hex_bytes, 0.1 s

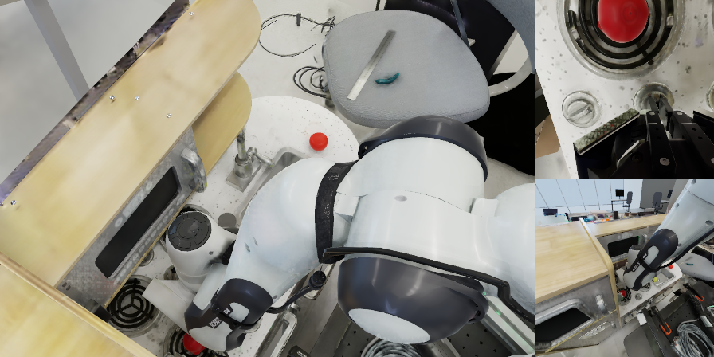R -124 1026 306, -1 100 -1, -80 0 60, 9. Camera 1054, 0 86 50, 100 0 0

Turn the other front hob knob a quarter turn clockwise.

7FC7F380280A7FA80EB1C
